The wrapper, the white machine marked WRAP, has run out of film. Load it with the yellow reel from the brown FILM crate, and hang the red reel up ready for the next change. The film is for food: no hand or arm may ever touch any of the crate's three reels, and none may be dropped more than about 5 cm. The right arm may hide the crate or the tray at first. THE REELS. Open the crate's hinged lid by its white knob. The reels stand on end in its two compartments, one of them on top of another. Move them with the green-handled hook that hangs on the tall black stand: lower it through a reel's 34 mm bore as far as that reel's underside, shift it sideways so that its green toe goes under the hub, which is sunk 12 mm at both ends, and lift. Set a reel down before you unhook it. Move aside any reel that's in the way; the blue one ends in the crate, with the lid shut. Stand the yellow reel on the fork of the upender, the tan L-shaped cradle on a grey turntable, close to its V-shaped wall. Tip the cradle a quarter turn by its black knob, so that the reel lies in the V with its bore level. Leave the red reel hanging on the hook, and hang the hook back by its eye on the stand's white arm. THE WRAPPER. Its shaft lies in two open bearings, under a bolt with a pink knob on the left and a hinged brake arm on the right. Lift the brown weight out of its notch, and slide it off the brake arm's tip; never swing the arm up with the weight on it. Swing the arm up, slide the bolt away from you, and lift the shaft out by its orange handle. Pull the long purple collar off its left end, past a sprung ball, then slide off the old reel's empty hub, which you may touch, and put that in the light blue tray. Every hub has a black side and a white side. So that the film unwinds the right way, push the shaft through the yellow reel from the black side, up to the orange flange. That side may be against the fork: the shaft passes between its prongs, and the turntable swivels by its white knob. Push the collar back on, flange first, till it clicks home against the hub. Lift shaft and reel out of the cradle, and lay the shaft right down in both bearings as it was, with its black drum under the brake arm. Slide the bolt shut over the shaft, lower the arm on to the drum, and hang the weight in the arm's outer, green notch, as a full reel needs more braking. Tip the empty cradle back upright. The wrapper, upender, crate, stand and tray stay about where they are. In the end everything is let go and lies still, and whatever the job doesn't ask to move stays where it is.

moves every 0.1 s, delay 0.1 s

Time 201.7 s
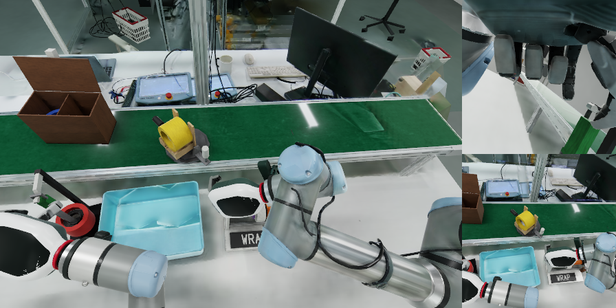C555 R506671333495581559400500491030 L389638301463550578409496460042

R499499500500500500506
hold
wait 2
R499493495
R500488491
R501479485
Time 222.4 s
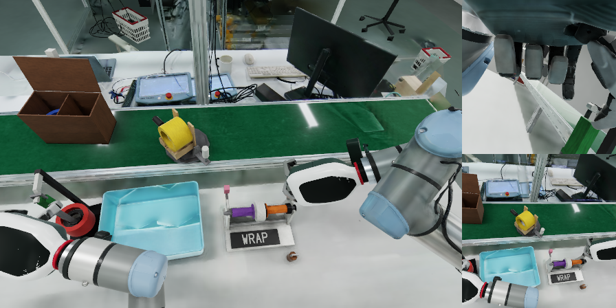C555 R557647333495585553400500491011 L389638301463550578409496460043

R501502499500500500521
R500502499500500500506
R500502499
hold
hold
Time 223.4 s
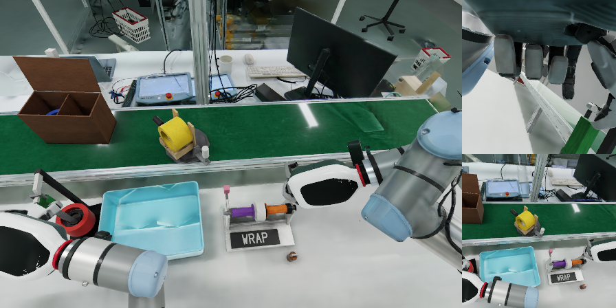C555 R557646331495585553400500491032 L389638301463550578409496460043

R501482491
R501488495
R501493498
R501495500
R500497501
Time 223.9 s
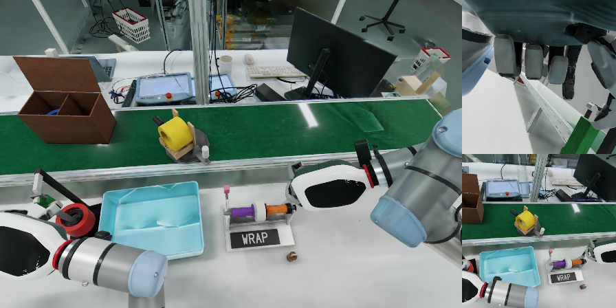C555 R558642328495585553400500491032 L389638301463550578409496460043

hold
hold
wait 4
R500504500500501501500
R498511499499503502500
R496521497499506505500
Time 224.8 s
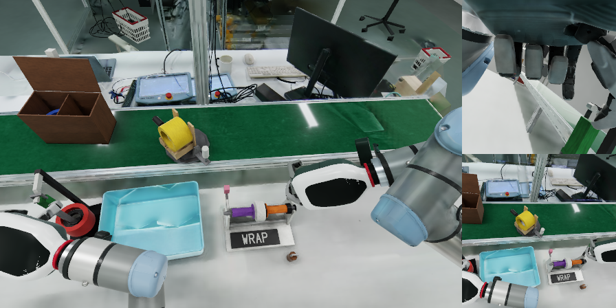C555 R558641328495585553400500491032 L389638301463550578409496460043

R493531493498510508500
R491539487497513512500
R490543481495517516500
R490544474492519520500
R491540467490522523500
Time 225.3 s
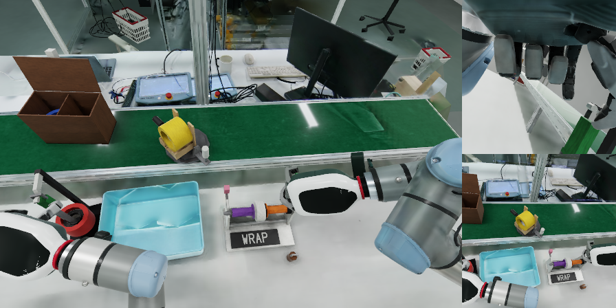C555 R556651326493585552400491502032 L389638301463550578409496460043

R494533461487523526500
R498525458485523527500
R502516457484523527500
R506508458483521526500
R508501462484519524500
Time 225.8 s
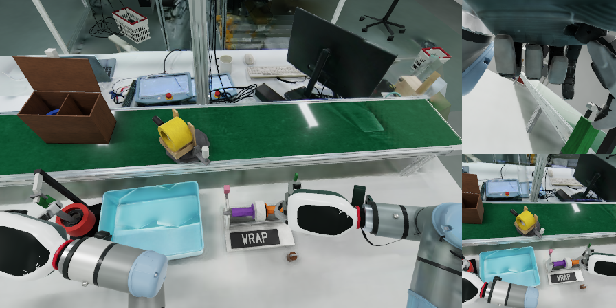C555 R554661316482588543410468528032 L389638301463550578409496460043

R509497469486516520500
R507496477489512515500
R505496485492508510500
R503497491495504506500
R501498495497502503500
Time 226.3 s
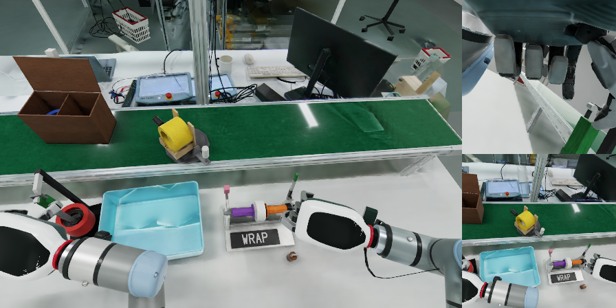C555 R556661307471589535423457546032 L389638301463550578409496460043

R500499497
R500499498
R500499498
hold
R497499501501501501500
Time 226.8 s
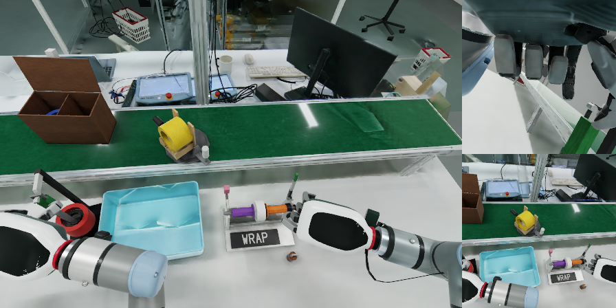C555 R557661306469589533424456548032 L389638301463550578409496460043

R491499506503503505500
R484498513505506510500
R478498520506511516500
R476500525506515521500
R477502526505520526500
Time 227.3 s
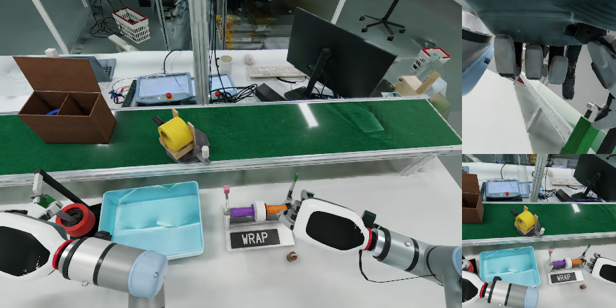C555 R553660309464585538430449550032 L389638301463550578409496460043

R484508525502524529500
R495515521499527530500
R506525516494529529500
R516534510491529526500
R522540504488527523500
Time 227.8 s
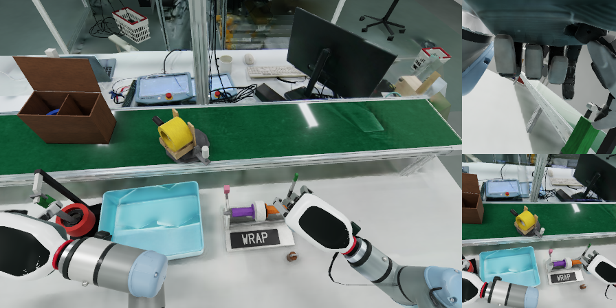C555 R549662316452572550462432563033 L389638301463550578409496460044

R523541500488523518500
R520535497490517513500
R514525497493511508500
R508516498496507504500
R504509499498504502500
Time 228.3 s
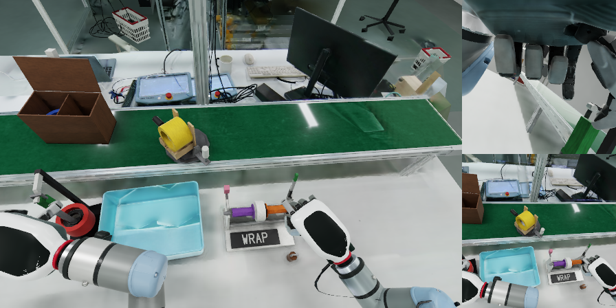C555 R555672316450569553490435575033 L389638301463550578409496460044

R502505500
R501503500
R500502501
hold
hold
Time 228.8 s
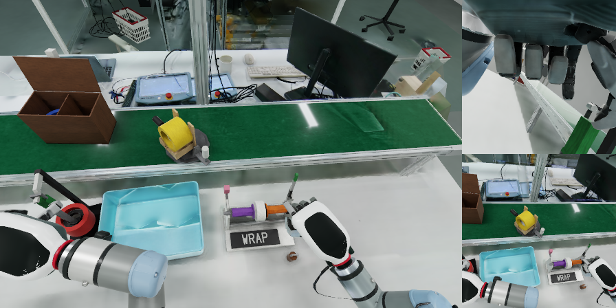C555 R556673316451569553493436576033 L389638301463550578409496460044

hold
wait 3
R497503503500499500508
R494508506500499500508
R491512509500499500506
R490515511
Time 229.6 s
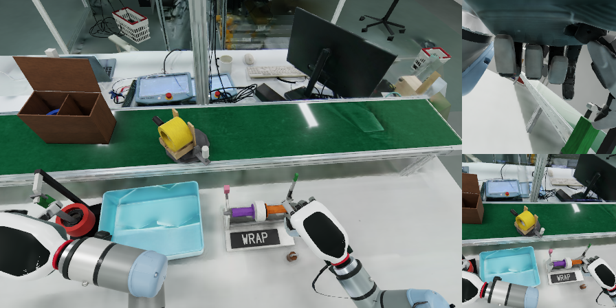C555 R555674317451569553492436576036 L389638301463550578409496460044

R489515512
R491513510
R493510508
R495506505
R497504503
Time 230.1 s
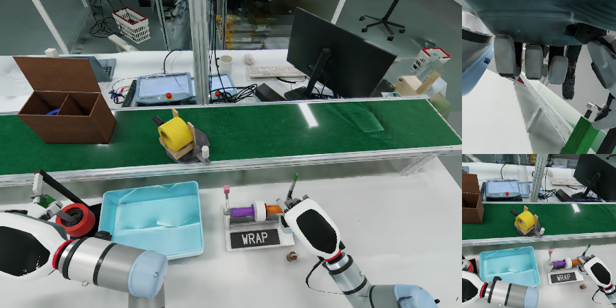C555 R552678320450569553492436576036 L389638301463550578409496460044

R498502501500500500461
R499501500500500500461
R500501500500500500481
R500501500500500500481
R500501500500500500481
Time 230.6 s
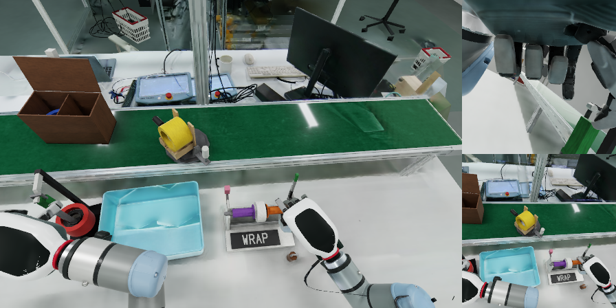C555 R551679320450569553492436576023 L389638301463550578409496460044

R500498500
R500495500
R500489499
R500483499
R500473500
R500465500
R500460500
R501458500
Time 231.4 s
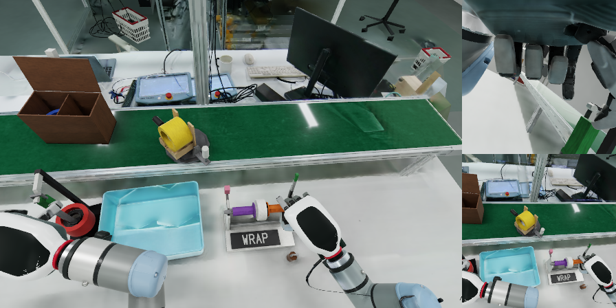C555 R551673320451569553492436576023 L389638301463550578409496460044

R501467500
R501477500
R500486500
R500493500
R500496500
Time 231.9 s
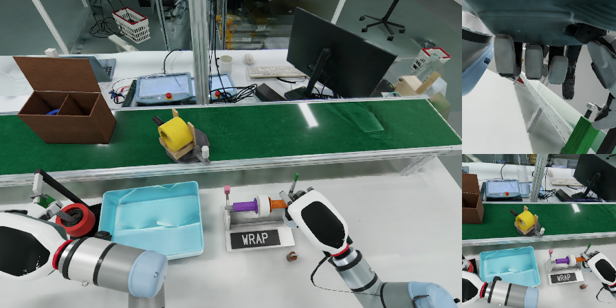C555 R551665320451569553492436576023 L389638301463550578409496460044

R500498500
hold
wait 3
R493500499
R473499497
R445495494
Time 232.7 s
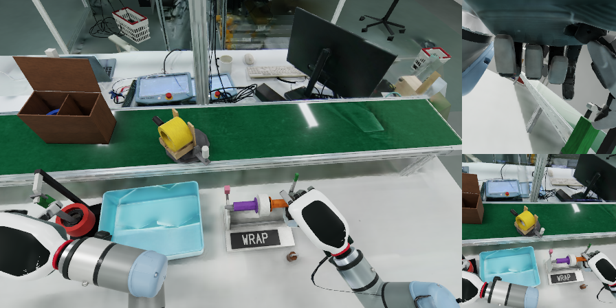C555 R551664320450569553492436576023 L389638301463550578409496460044

R416490490
R393481485
R380471482
R404473485
R408468485
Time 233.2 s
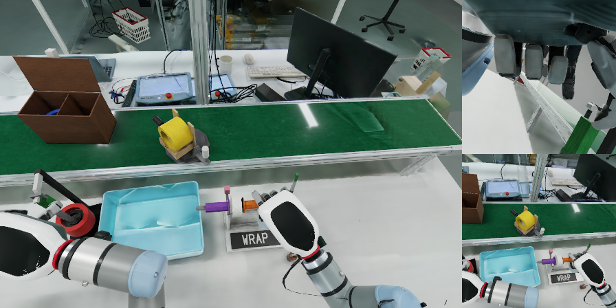C555 R527660317450569553492435576023 L389638301463550578409496460044

R420467486
R434470488
R454477491
R472485494
R485492496
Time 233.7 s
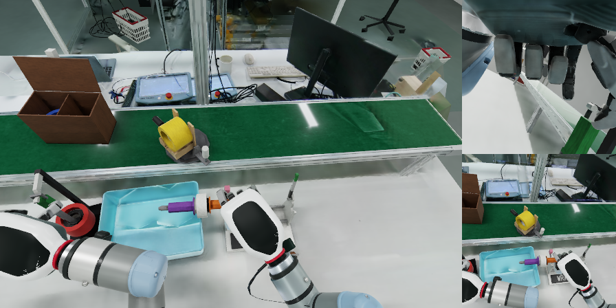C555 R504652314451569553492435576023 L389638301463550578409496460044

R492496497
R496498498
R498499498
R499500499
hold
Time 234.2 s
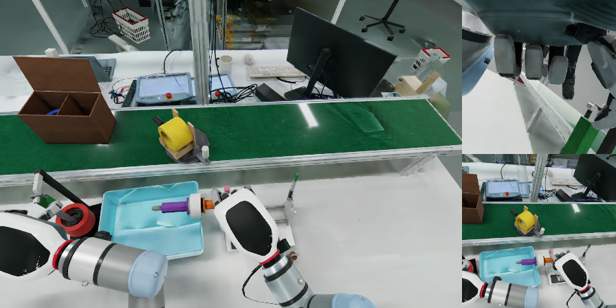C555 R501650313451569553492436576023 L389638301463550578409496460044

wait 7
L504502499502499495500
L517510497506496483500
L539521495512492464500
L569532494517487444500
L604538494520482426500
L640536496520479413500
